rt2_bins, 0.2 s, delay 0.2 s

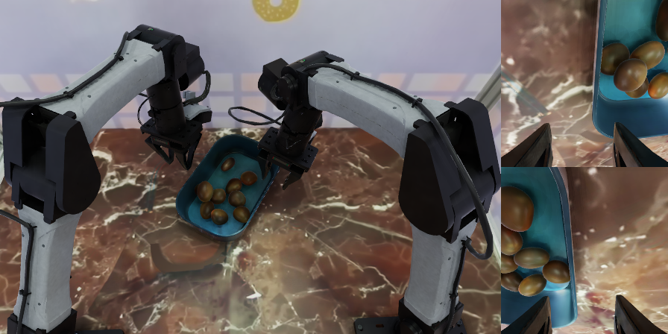R 288 -80 105, -19 23 -95, -50 -86 -11, 43. L 335 117 109, -24 -2 -97, -47 -87 14, 42. Camera -81 -6 709, 55 -3 -83, -4 -100 1

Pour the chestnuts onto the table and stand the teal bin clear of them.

0 128 128 128 128 128 128 146 128 128 128 128 128 128 147
